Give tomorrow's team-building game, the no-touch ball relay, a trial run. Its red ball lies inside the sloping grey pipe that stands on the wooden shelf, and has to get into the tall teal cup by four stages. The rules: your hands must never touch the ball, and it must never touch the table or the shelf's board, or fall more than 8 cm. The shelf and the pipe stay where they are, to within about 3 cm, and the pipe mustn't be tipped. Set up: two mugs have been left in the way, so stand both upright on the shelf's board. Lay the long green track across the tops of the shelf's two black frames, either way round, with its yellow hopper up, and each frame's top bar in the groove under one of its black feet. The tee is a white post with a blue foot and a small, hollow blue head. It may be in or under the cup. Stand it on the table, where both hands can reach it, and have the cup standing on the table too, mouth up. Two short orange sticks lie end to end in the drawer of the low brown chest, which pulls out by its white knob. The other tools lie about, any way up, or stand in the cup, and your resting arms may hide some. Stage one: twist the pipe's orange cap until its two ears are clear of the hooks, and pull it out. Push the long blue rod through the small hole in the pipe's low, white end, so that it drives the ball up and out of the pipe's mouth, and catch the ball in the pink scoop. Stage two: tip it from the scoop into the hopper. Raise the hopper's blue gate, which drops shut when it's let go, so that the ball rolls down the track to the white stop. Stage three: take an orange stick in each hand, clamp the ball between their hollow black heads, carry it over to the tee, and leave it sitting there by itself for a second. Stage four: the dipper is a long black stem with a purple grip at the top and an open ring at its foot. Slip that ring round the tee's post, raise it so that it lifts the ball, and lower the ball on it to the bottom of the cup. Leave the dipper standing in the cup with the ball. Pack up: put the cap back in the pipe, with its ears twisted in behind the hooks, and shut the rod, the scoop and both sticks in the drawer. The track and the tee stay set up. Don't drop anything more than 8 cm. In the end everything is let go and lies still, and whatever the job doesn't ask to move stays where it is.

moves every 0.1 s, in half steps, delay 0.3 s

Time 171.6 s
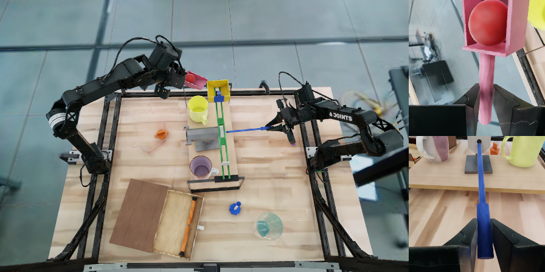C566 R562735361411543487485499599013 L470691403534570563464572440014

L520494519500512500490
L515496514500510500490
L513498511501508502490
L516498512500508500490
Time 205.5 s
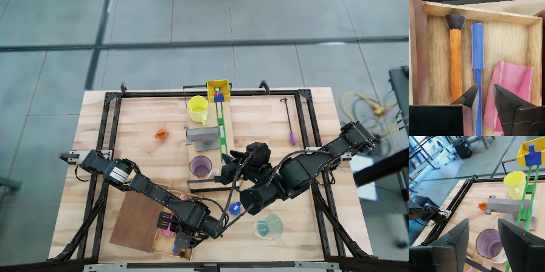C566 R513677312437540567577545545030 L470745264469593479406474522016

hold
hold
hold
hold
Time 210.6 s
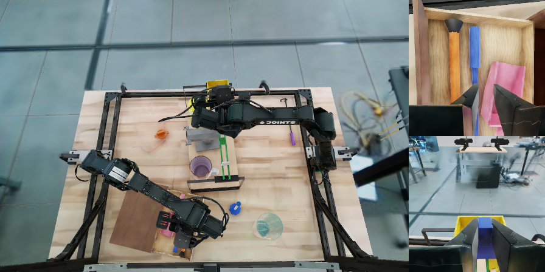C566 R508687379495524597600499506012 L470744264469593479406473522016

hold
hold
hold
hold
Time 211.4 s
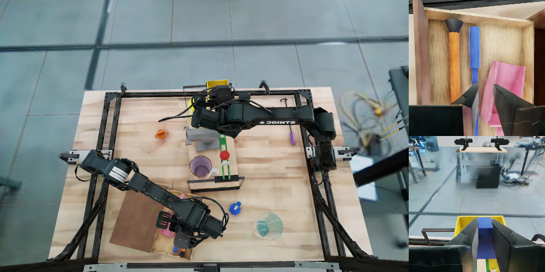C566 R508687379495524597600499506012 L470744264469593479406473522016

R500500500500500500517
R500500500500500500517
R500500500500500500514
hold
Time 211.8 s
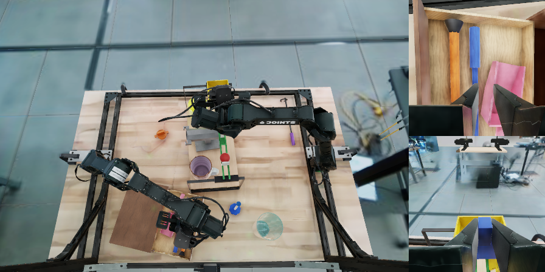C566 R508687379495524597600499506012 L470744264469593479406473522016

hold
hold
hold
R500486491
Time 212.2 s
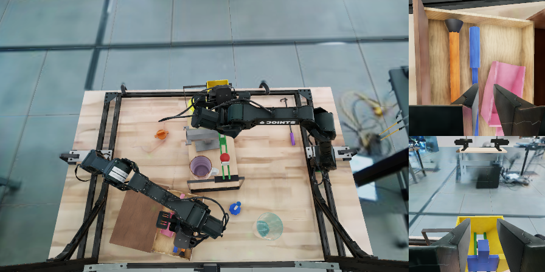C566 R508687379495524597600499506027 L470744264469593479406473522016

R502470483
R502464480
R502468480
R500484488
R501494497
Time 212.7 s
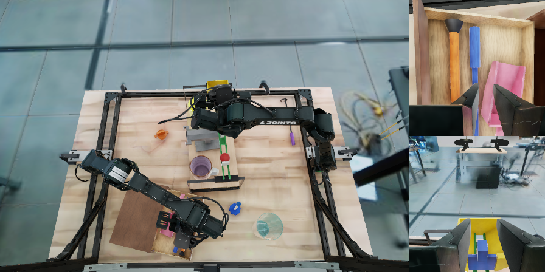C566 R508683377495524597600498506027 L470744264469593479406473522016

hold
hold
hold
hold
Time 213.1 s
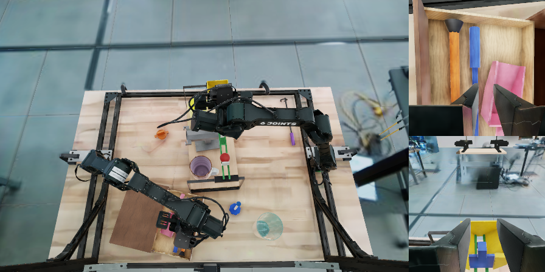C566 R509680375495524597600499506027 L470744264469593479406473522016

L498488513503500494507
L495478528506500487507
L492472539509502483507
L491470544511502482500
L493482527506500490500
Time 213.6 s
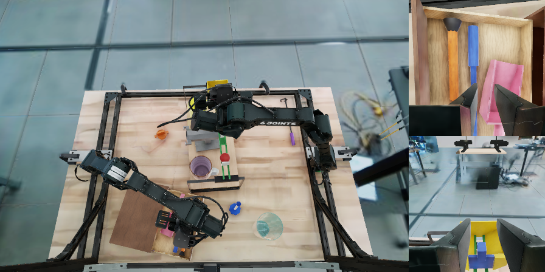C566 R509680375495524597600499506027 L470743265471594480406475521020

L497494511
hold
hold
hold
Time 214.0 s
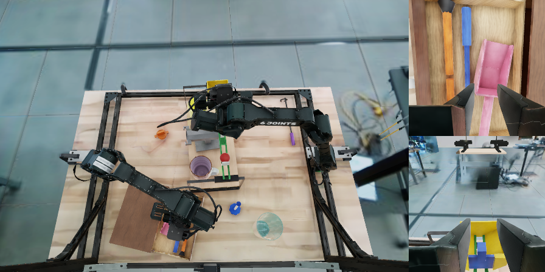C566 R509680375495524597600499506027 L468738271480597485404483521025

L507506508503502494500
L528512525510502481500
L550516547519502464500
L563514563524500454500
L558508561524498457500
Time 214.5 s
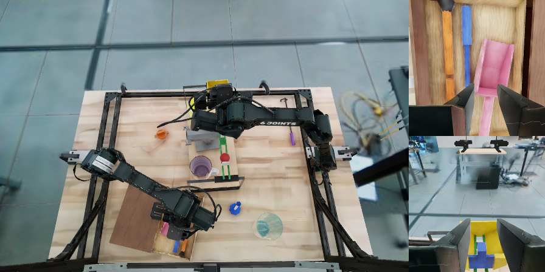C566 R509680375495524597600499506027 L469739272482597486403486521025

L540502542517496469500
L515500519508498486500
L504498502
hold
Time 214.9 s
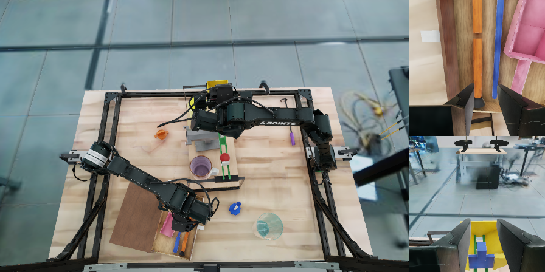C566 R509680375495524597600499506027 L479742283510600501403509521025

hold
hold
hold
hold
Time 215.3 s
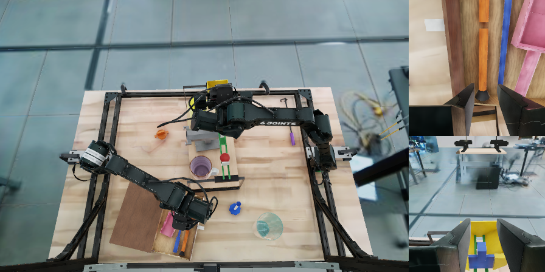C566 R509680375495524597600499506027 L480742284514599503403513522025

L503510501
L505520501
L504528502
L504530502
L504528500
L502528499
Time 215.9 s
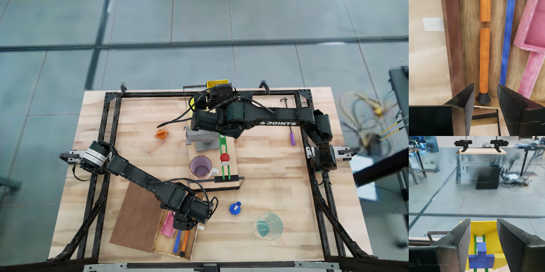C566 R509680375495524597600499506027 L481744284514599503403513521025

L503528501
L503528501
L503526501
L502522499
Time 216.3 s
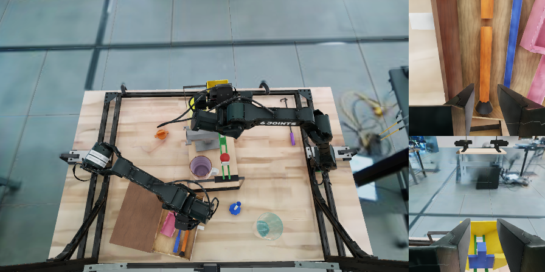C566 R509680375495524597600499506027 L482749285514599503403513521025

L502512499501500502475
L499506498501500502475
L500500500500500500487
L498502501498500501490
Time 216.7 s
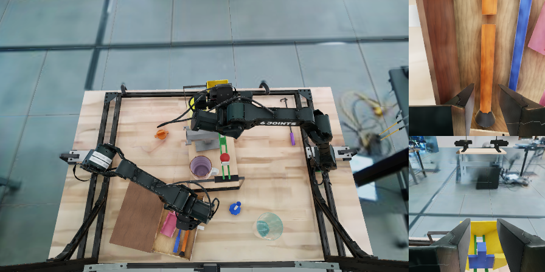C566 R509680375495524597600499506027 L482754285514599504403513521019

L500500500498502501490
L500500500500500500490
L499488498
L498474501
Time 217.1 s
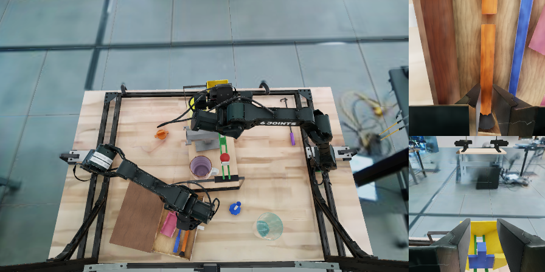C566 R509680375495524597600499506027 L482754285513599503403512521012

L498462501
L497460499
L488450502501500497490
L478440506501498495490
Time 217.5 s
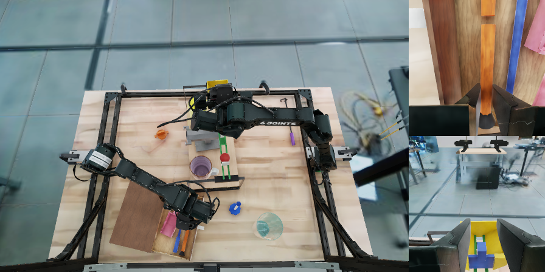C566 R509680375495524597600499506027 L482750285513599503403512521012

L460434511501494490490
L447434516502492487490
L433434524504490486490
L427432530504490484490
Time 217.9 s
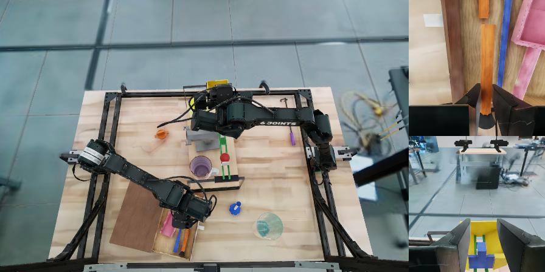C566 R509680375495524597600499506027 L479740286516599504403515520012

L445454525502492487490
L466476517500494493490
L476488511500496496490
L475486509500498496490
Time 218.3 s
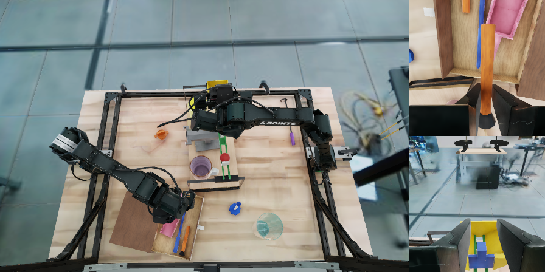C566 R509680375495524597600499506027 L467726290526596508404525515012

L476486511501498495490
L479486512
L480490509501496497490
L483490507
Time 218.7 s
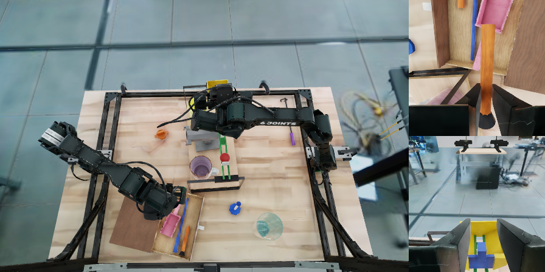C566 R509680375495524597600499506027 L461722292530595508405529513012

L486492508500498496490
L486494508
L485496506501498497490
L490494506
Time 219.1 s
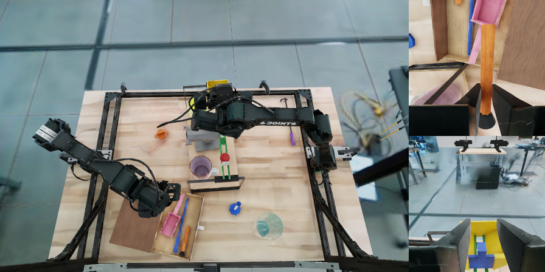C566 R509680375495524597600499506027 L458720294532594509405531510012

L490496506501498497490
L490496506
L490498506
L491498505499498498490
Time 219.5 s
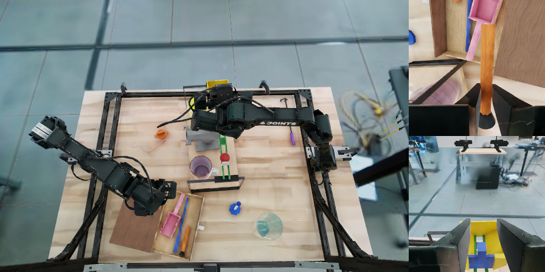C566 R509680375495524597600499506027 L456719295534594510406533510012

L493496504
L491496505
L491498505501500497490
L491498505
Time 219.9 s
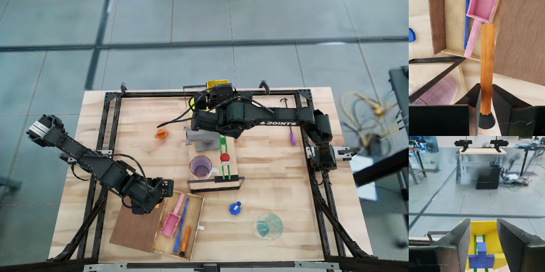C566 R509680375495524597600499506027 L454718296535593510406534509012

L491498505
L492498502499498498490
L491498505
L491498505
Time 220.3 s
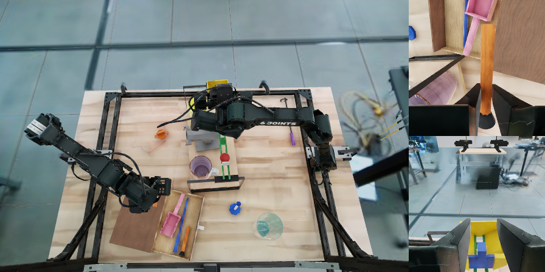C566 R509680375495524597600499506027 L452717297536593510407535509012

L497498502
hold
hold
hold
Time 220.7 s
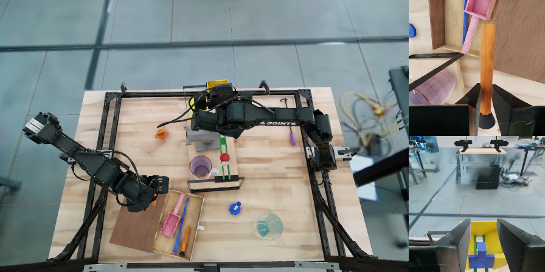C566 R509680375495524597600499506027 L451717298537592510407536507012

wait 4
L505500504500498496490
L523496517499492487490
L543490535501484477490
L562482557499476466490
L569476576501470458490
L568468595504464454490
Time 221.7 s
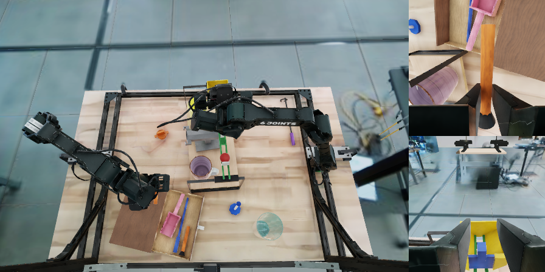C566 R509680375495524597600499506027 L454716300542590511409541504012

L560460606507460452490
L548456616507458452490
L531452618508458454490
L515452611508460458490
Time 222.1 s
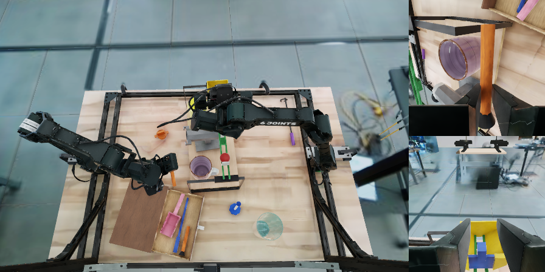C566 R509680375495524597600499506027 L467711316562575524426566487012

L501460594508464466490
L493470573506472474490
L494482545504482486490
L497494518501494495490
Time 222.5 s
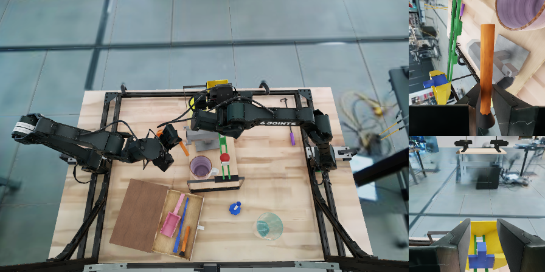C566 R509680375495524597600499506027 L473703338572551547455586475012

hold
hold
hold
hold
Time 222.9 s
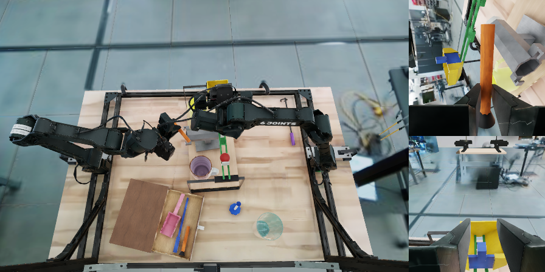C566 R509680375495524597600499506027 L473699346571543556466590473012

R493502488498496501500
R472514459493484504500
R450524420485468506500
R436530384482456508500
R433530359480448509500
